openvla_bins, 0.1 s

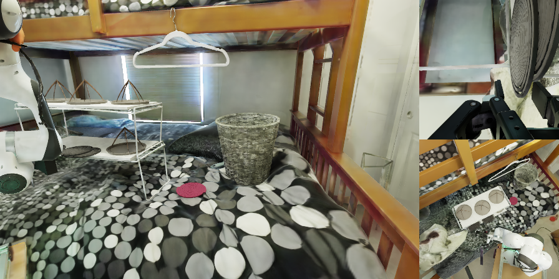R -749 47 895, -55 -23 80, 0 96 28, 37. Camera 587, -2 -95 -31

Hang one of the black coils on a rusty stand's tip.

128 128 128 128 128 128 107
